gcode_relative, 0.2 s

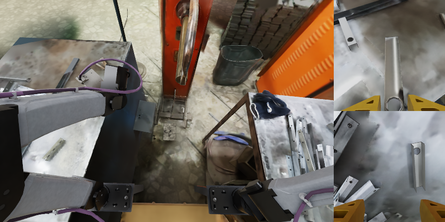R 224 -601 106, 1 -10 -100, 35 -93 10, 45. L 356 290 85, 50 69 -52, 81 -58 1, 19. Camera 48 7 539, 45 2 -89, 2 -100 -1

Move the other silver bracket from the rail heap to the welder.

T1 G91 G1 X-12.5 Y-24.6 Z-2.8 A-2.0 B-0.5 C2.6 S45.5
T2 G91 G1 X-3.1 Y28.0 Z-3.2 A0.1 B-0.3 C5.8 S12.1
